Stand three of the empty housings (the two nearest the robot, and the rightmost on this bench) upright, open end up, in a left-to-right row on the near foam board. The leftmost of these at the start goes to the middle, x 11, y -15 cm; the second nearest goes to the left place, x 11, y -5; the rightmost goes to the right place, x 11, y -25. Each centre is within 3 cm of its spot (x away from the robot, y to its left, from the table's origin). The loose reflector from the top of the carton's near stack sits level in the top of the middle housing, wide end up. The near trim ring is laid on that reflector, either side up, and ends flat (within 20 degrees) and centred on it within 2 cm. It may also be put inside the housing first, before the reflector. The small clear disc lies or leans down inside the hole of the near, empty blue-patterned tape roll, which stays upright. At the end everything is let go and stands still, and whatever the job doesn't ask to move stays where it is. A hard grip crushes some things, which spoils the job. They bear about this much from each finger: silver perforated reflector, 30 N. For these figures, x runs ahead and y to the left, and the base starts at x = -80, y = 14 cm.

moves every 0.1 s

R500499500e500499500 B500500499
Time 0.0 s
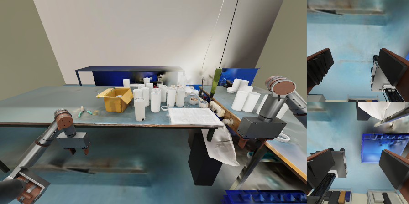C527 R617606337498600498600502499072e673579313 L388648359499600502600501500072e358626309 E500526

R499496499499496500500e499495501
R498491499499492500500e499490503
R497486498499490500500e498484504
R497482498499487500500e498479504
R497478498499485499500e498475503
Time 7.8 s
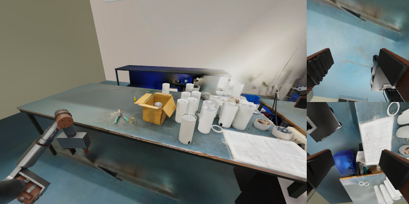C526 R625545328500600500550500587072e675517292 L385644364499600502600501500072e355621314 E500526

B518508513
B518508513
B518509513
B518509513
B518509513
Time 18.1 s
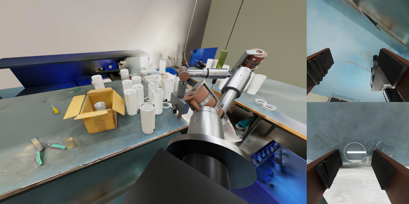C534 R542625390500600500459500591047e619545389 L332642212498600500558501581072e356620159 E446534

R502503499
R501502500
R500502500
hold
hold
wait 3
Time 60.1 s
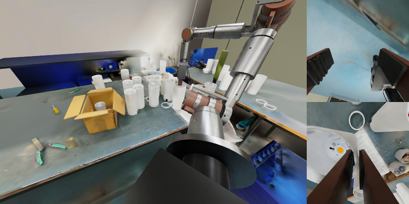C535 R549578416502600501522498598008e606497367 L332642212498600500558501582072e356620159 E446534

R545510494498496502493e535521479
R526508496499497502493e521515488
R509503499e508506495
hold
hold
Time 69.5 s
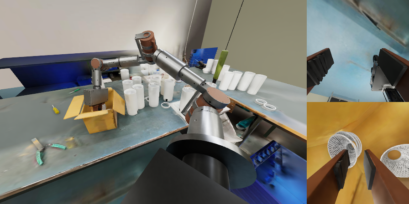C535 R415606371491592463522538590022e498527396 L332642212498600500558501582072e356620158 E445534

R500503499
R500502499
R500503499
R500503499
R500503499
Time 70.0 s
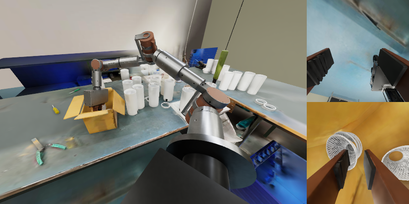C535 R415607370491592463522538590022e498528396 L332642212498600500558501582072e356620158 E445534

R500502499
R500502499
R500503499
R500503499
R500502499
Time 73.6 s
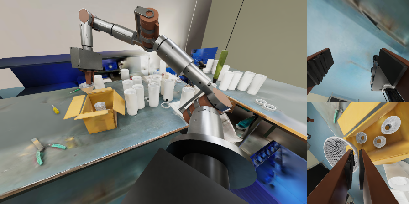C535 R420556377492595468520533592008e498508383 L332642212498600500558501582072e356620158 E445534

R538479547510498500500e531479509
R549477555511498500500e539477510
R560474560510498499500e547475510
R573473562510499498500e552476509
R583474560509499497500e559478508
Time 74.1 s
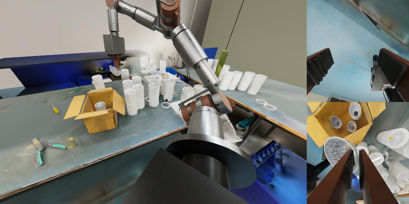C535 R453543408496599487516514598008e522497388 L332642212498600500558501582072e356620159 E445534

R593477557506499496500e562482507
R602483552503500496500e567487506
R607490543500500496500e569493504
R610499533497500496500e569498502
R609507523494500497500e569505501
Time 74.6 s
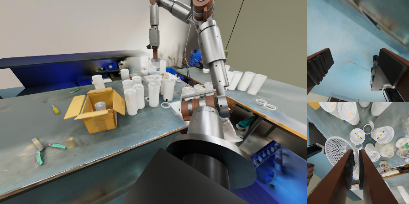C535 R510538432505599488514511598007e557492390 L332642212498600500558501582072e356620159 E446534

R605515513491499498500e565511501
R599523504488499500500e562516500
R589529496486498501500e556520499
R579533489485497502500e550523500
R567535485485496504500e545525499
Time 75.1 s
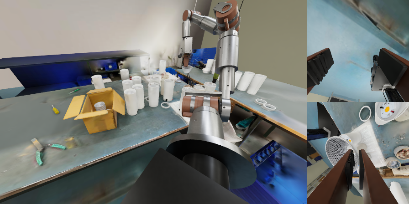C535 R559553431506593464508535593007e586501390 L332642212498600500558501582072e356620159 E446534

R556534483486496505500e538525499
R545532482487496505500e531524500
R535528483488496505500e524522501
R526522486490497504500e518518501
R517516490493498503500e512513501
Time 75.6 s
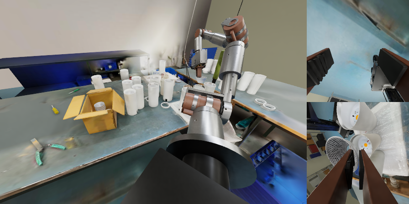C535 R579567423503583445498555583007e601512390 L332642212498600500558501582072e356620159 E446534

R509510494496499502500e507508500
R503504498e502503500
hold
hold
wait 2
R500504500
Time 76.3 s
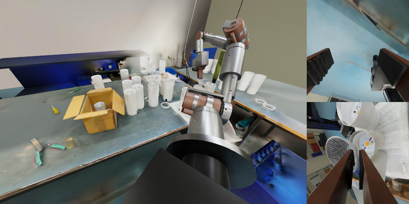C535 R581569421502582443497557582007e602514391 L332642212498600500558501582072e356620159 E446534

R499508500
R499509500
R499506500e496493499
R499505500e495492499
R500505499
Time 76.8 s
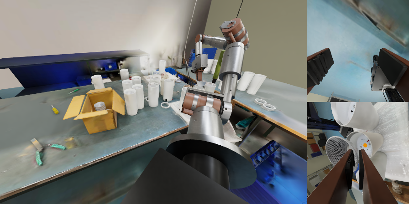C535 R580573422502582443496557582007e602513390 L332642212498600500558501582072e356620159 E446534

R500506500
R500505500
R500505500
R500505500
R500504500
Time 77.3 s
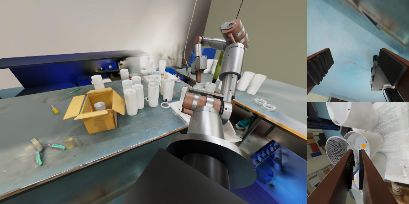C535 R580575422502582443496557582007e602514391 L332642212498600500558501582072e356620159 E446534

R500503500
R500503500
R500502500
R500502500
R500503500
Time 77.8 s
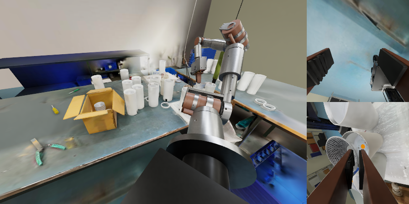C535 R580577422502582443496557582007e602514391 L332642212498600500558501582072e356620159 E446534

R500503500e498497499
R500502500e498497500
R500502499
R500503500
R500502500
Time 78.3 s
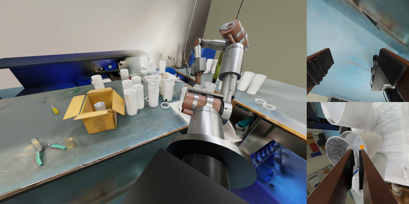C535 R580578422502582443496558582007e602514391 L332642212498600500558501582072e356620159 E446534

R500502500
R500503500
R500503500
hold
hold
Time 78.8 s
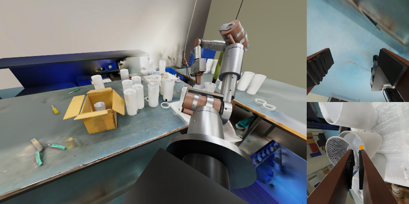C535 R580579422502582443496557582007e602514391 L332642212498600500558501582072e356620159 E446534

hold
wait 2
R500501500500500499505
R500501500500500499505
hold
hold
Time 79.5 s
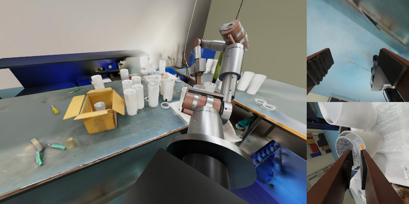C535 R580579422502582443497557582011e602514391 L332642212498600500558501582072e356620159 E446534

hold
hold
R500491500
R500481500
R500480500
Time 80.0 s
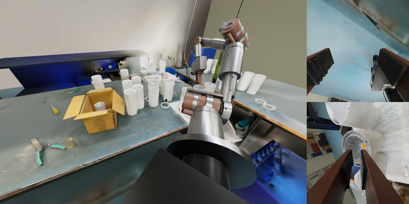C535 R580575421503581442497558581011e601513391 L332642212498600500558501582072e356620159 E446534

R500482500
R500491500
R500498501
R500500500
hold
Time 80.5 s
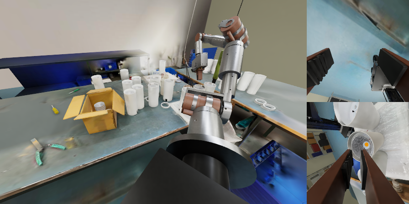C535 R580571421503582442497558582011e600510390 L332642212498600500558501582072e356620159 E446534

hold
R497501501501499500500e499498499
R488502502505497501500e498492495
R478503503510494501500e497485489
R468502502514492501500e495479485
R459502499516491502500e494475481
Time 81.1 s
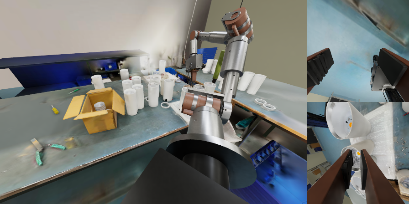C535 R568573423506591458488542590012e598503385 L332642212498600500558501582072e356620159 E446534

R453501495517489503500e492473477
R449502490517488504500e491472474
R449502484517489504500e491473472
R453502479516489504500e492475472
R458503477513490504500e492479474
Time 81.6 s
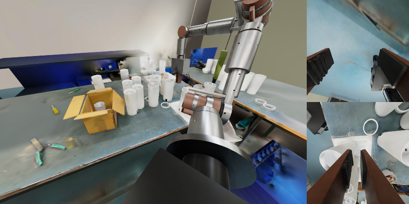C535 R541574416503599490466511593012e594490372 L332642212498600500558501582072e356620159 E446534

R467505478511492503500e493483477
R477505482508494502500e495488482
R487503488504497501500e496493490
R496501495e499497496
hold
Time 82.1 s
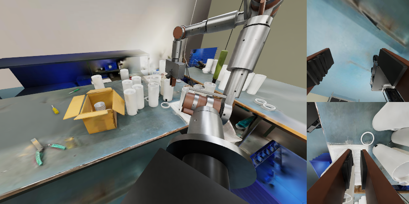C535 R532576409500600500459500591012e592485366 L332642212498600500558501582072e356620159 E446534

hold
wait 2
R499513504e498503509
R497545513501500498500e493512529
R495578516e488524549
R495593507e488533556
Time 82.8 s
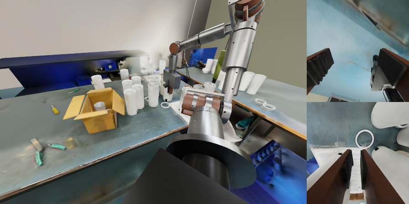C535 R530599415501600502459498591012e589491377 L332642212498600500558501582072e356620158 E446534

R496585495498499500500e491534548
R497556490497499501500e495525530
R500522494e498510511
R501504498
hold
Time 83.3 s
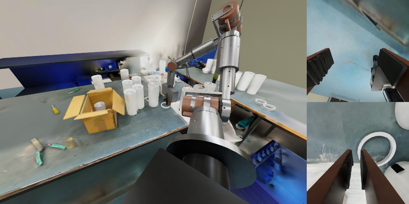C535 R529619412500600499458501591012e587500390 L332642212498600500558501582072e356620159 E446534

hold
hold
R500503501500500500511
R500504502500500500511
R500504502
R499505501
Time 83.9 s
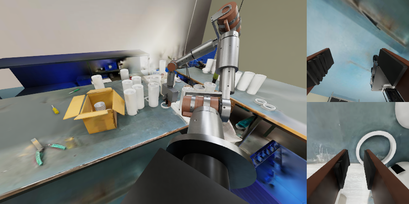C535 R529620413500600500458500591023e587501390 L332642212498600500558501582072e356620159 E446534

R499504501
R500503501
R500503501
R500502500
R500502500
